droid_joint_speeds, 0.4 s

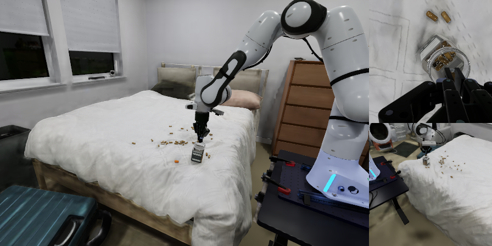R joints -2 27 0 -122 0 150 -65, 572 -24 133, 0 0 -100, -87 49 0, 10. Camera 172 800 564, 49 -80 -35, -84 -53 4

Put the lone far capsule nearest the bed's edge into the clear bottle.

[0.01, 0.00, -0.01, 0.00, 0.01, 0.00, 0.00, 1.00]
